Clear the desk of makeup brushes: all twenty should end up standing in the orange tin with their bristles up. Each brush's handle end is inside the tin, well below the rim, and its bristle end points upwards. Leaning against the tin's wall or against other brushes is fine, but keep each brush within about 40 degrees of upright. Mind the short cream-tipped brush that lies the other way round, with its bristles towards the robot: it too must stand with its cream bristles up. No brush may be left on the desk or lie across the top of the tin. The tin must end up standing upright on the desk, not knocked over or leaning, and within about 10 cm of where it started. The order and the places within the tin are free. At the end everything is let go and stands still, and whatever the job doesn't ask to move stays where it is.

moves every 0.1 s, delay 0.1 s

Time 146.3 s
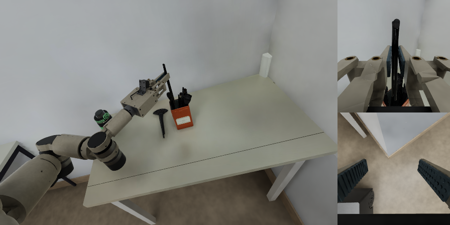C544 R619710229522591535587498451077e579629142 L477582377555505584584501445010e372594323 E532550

L498541498
L498544497e493518484
L498543497e495516485
L499539499
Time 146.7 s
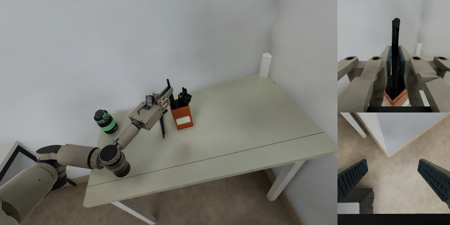C544 R619710229522591535587498451077e579629142 L476599376555505584584501445010e369599318 E532550

L500535500499500501490
L502528502498500502490
L504521503497500503490
L505517503497499503490
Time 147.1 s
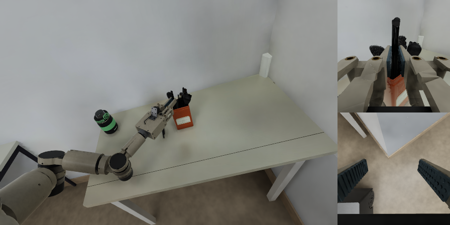C544 R619710229522591535587498451077e579629142 L477613377554508583584502445010e369603315 E532550

L505515503498500503490
L503508502499500502520
L500501501499500500520
L500499500500500500516
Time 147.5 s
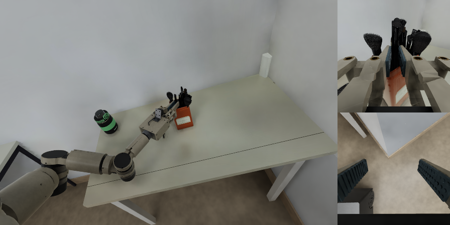C544 R619710229522591535587498451077e579629142 L478618378554512583584503446019e371603315 E532550

hold
hold
hold
hold
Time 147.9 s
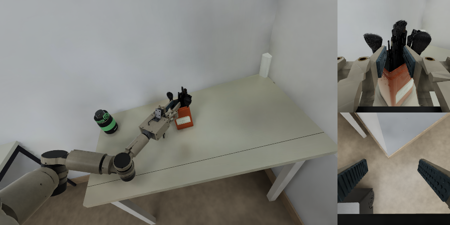C544 R619710229522591535587498451077e579629142 L478618378554512584584503446028e371603315 E532550

L495496491
L489493482
L479498474493495501540
L471502469486490502540
L477516481478485503535
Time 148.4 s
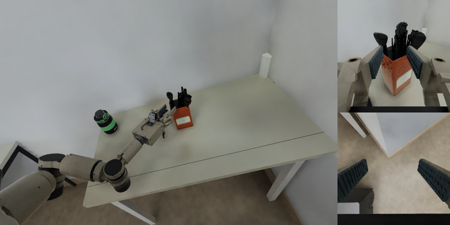C544 R619710229522591535587498451077e579629142 L471616369548519586587501451049e371605313 E532550

L482529495472480505517
L485528498471479505506
L485528498471479505500
L486528498471479505500
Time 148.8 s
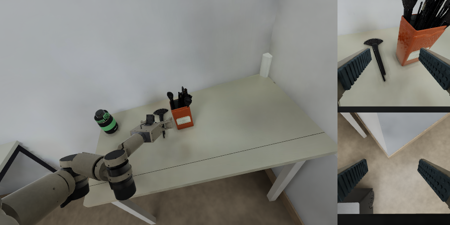C545 R619709229522591535587498451077e579628141 L459628364518558580598494482074e387609311 E532550

L485527498472479504500
L489519499479485503500
L494512500486490502500
L497506500494495501500
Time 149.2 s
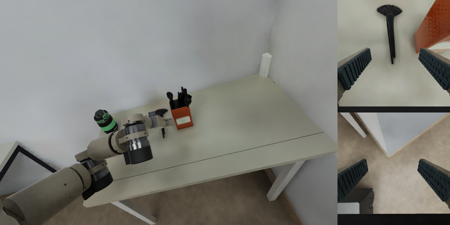C544 R619710229522591535587498451077e579629142 L455639366495583555600499510074e403606317 E532550

hold
hold
hold
hold
L500505498491499498460
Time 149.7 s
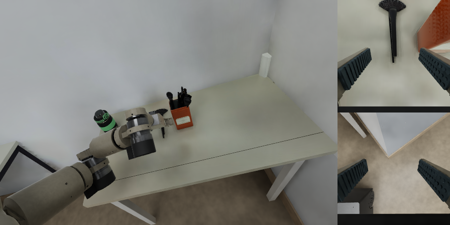C544 R619710229522591535587498451077e579629142 L454640366494585553599500512074e406605318 E532550

L500509496483498497460
L500514494471496495460
L500520491460494493469
L501519495473495495483
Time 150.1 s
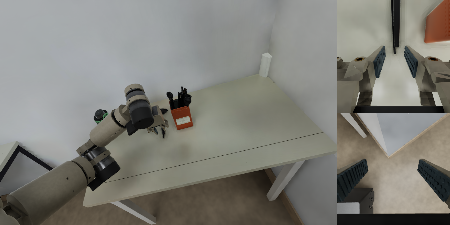C544 R619710229522591535587498451077e579629142 L454646363497598519599500517028e408601321 E532550

L501517499488498498492
L500510499495500499500
hold
hold
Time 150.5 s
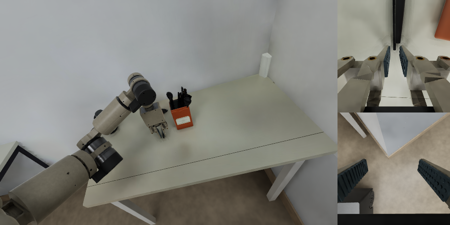C544 R619710229522591535587498451077e579629142 L454652362500600500598500520016e410597324 E532550

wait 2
L500504500
L500508500
L499508500
L499505500
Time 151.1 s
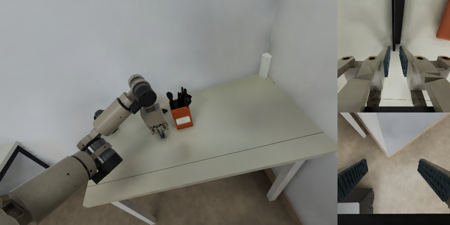C544 R619710229522591535587498451077e579629142 L454654362501600500598499520016e409598323 E532550

L500504500
L500504500
L500502499500500500484
L500501499500500500484
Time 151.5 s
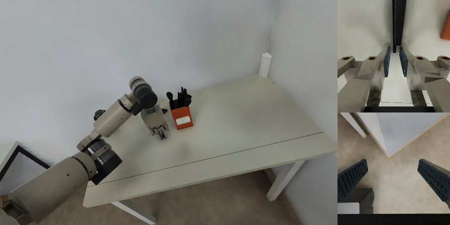C544 R619710229522591535587498451077e579629142 L454655362500600500598500520011e409599323 E532550

L500500500500500500493
hold
L501498487
L502496475
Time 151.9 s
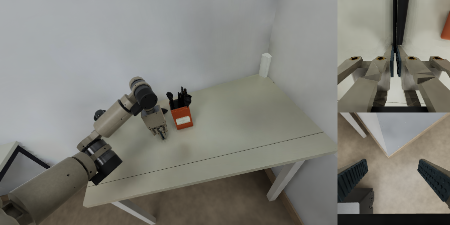C544 R619710229522591535587498451077e579629142 L454655361500600500598500520004e409600322 E532550

L503498458
L504499444
L504501442
L504501444
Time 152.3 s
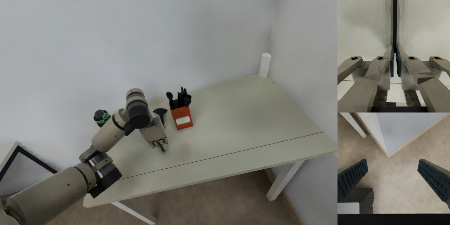C544 R619710229522591535587498451077e579629142 L455654341500600500598500520004e408607316 E532550

L503502461e496509490
L502503478e493501500
L499501492500500501517
L500500498500500500517
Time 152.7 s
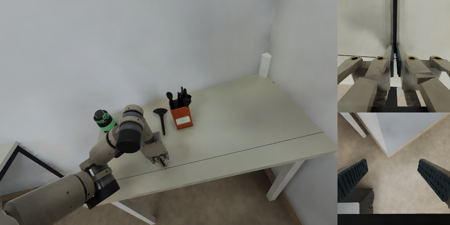C544 R619710229522591535587498451077e579629142 L456655327500600500598500520005e407612311 E532550

L498495512500499500513
L495491523
L491493545e486477527
L487497564e482470531
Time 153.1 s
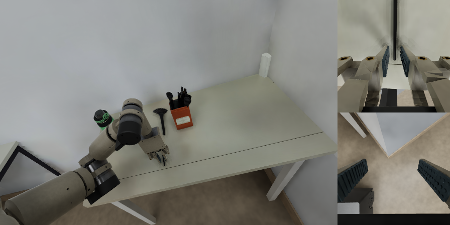C544 R619710229522591535587498451077e579629142 L455653334500600499598500520019e406609314 E532550

L487498554
L492498536
L496499518
L499499504
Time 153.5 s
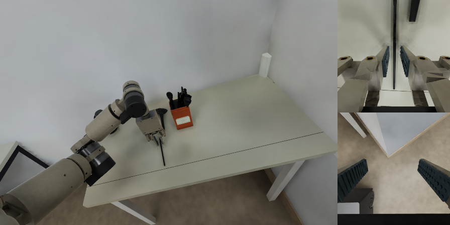C544 R619710229522591535587498451077e579629142 L451653353500600500598500520019e402600323 E532550

hold
hold
L498501510
L496503520
L496504517
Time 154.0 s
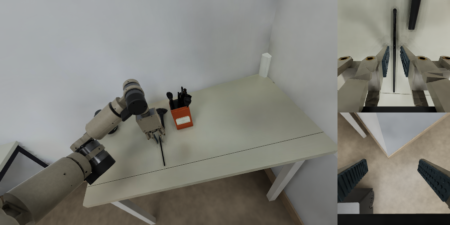C544 R619710229522591535587498451077e579629142 L450653356500600500598500520019e402599324 E532550

L497504511
L499505506
L500505502
L500503500500501500481
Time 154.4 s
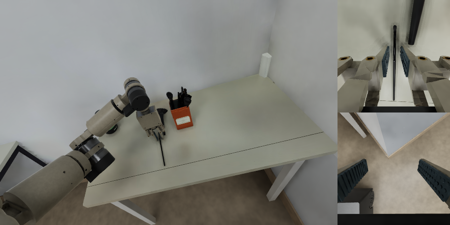C544 R619710229522591535587498451077e579629142 L449655361500600500598500521019e402597325 E532550

L500500500500501500481
L500500500500500500490
hold
L500487499
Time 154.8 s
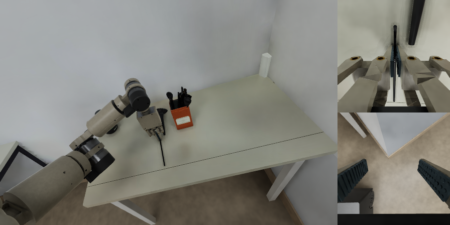C544 R619710229522591535587498451077e579629142 L449656361500600500598500520004e402597325 E532550

L500475498
L502456501507502500497
L502441502513504501497
L502439504518505501497
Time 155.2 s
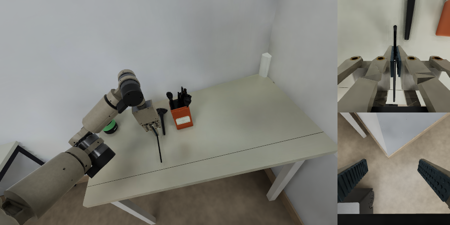C544 R619710229522591535587498451077e579629142 L449641360499600506598500518004e403593327 E532550

L503440505521506501497e500476512
L504441506522508501497e499471514
L504440507523508502497
L509444508525509500497
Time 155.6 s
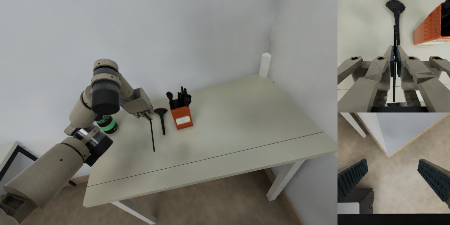C544 R619710229522591535587498451077e579629142 L450615362499593537600498507004e403584332 E532550

L514448510527511497497e495475509
L518455512529514496497e485481508
L521459514530516495497
L527469514530517494497
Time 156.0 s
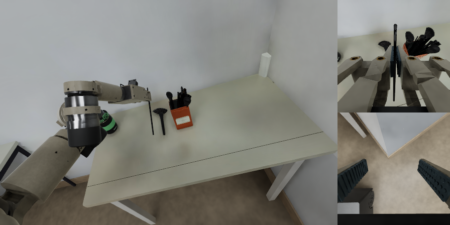C544 R619710229522591535587498451077e579629142 L457593367514569571599494487004e400578334 E532550

L530477515531518493497
L531484515531519493497e459560471
L532490515531520492497e439539472
L521495512522514495497
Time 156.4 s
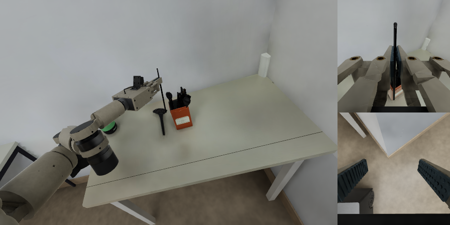C544 R619710229522591535587498451077e579629142 L472581374544525586589495456004e387592328 E532550

L512499508514508498497
L506499505507504499497
L500502502
hold
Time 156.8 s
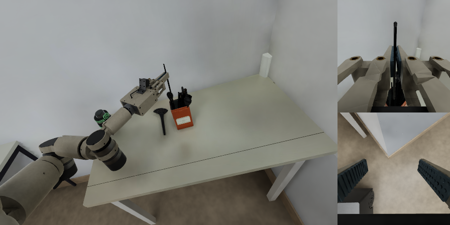C544 R619710229522591535587498451077e579629142 L477581377554508584584501446004e374595323 E532550

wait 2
L499510499
L499520499
L499532499
L498540498
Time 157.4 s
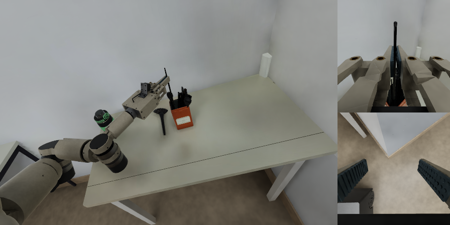C544 R619710229522591535587498451077e579629142 L477586377554507584584501446004e372598321 E532550

L497543497
L498543497
L499538499
L500533501498500502497
